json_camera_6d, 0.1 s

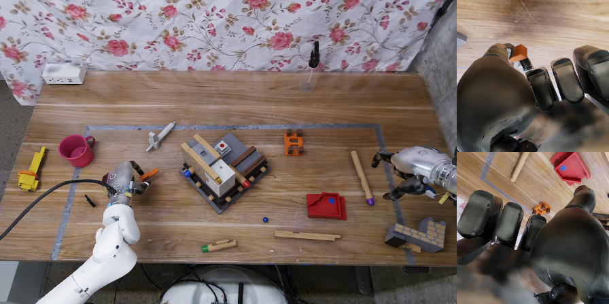R 378 72 843, -26 49 83, 9 87 -49, 70, tips -6 -132 242, -7 -217 242, 9 -150 145, 31 -152 139, 49 -153 126. L -259 78 1087, 35 10 93, -72 -61 34, 10, tips -29 161 221, -29 183 221, -17 159 128, 3 163 122, 21 171 111. Camera 1041, 0 -49 -87
{"right": {"position": [0.378, 0.072, 0.843], "rotation": [0.962, 0.054, 0.267, 0.086, 0.870, -0.485], "gripper": 0.070, "thumb": [-0.006, -0.132, 0.242], "index": [-0.007, -0.217, 0.242], "middle": [0.009, -0.150, 0.145], "ring": [0.031, -0.152, 0.139], "little": [0.049, -0.153, 0.126]}, "left": {"position": [-0.259, 0.078, 1.087], "rotation": [-0.598, 0.789, 0.137, -0.721, -0.605, 0.338], "gripper": 0.010, "thumb": [-0.029, 0.161, 0.221], "index": [-0.029, 0.183, 0.221], "middle": [-0.017, 0.159, 0.128], "ring": [0.003, 0.163, 0.122], "little": [0.021, 0.171, 0.111]}}

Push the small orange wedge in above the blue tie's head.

{"right": {"position": [0.378, 0.072, 0.844], "rotation": [0.962, 0.055, 0.267, 0.085, 0.870, -0.485], "gripper": 0.071, "thumb": [-0.006, -0.132, 0.242], "index": [-0.007, -0.217, 0.242], "middle": [0.009, -0.150, 0.145], "ring": [0.031, -0.152, 0.139], "little": [0.049, -0.153, 0.126]}, "left": {"position": [-0.259, 0.107, 1.060], "rotation": [-0.635, 0.760, 0.142, -0.679, -0.636, 0.367], "gripper": 0.000, "thumb": [-0.029, 0.161, 0.221], "index": [-0.029, 0.183, 0.221], "middle": [-0.017, 0.159, 0.128], "ring": [0.003, 0.163, 0.122], "little": [0.021, 0.171, 0.111]}}
